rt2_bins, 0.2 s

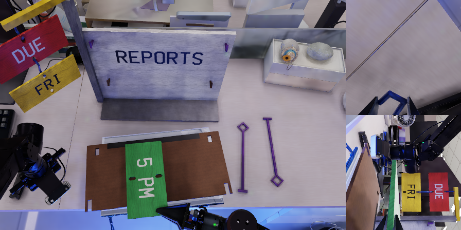R 152 -14 186, 37 93 -2, 2 2 100, 5. L 314 317 47, 9 9 -99, -65 76 1, 28. Camera 6 -6 899, 49 -7 -87, -10 -99 3

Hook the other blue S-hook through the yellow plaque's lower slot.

0 128 128 128 129 128 128 255 128 128 128 128 129 127 202
